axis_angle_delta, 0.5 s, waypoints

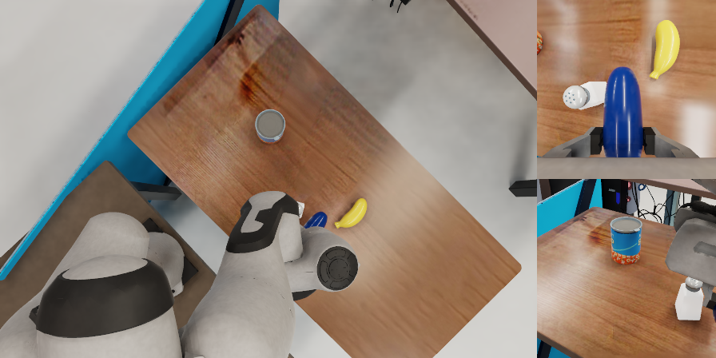R 296 -196 74, -2 11 -99, 15 -98 -11, 41. Camera 295 -78 1015, 3 4 -100, 74 -68 0

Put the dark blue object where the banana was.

position: -1.2 0.3 0.8; rotation: -0.27 -0.57 0.78 0.4; gripper: 3.6
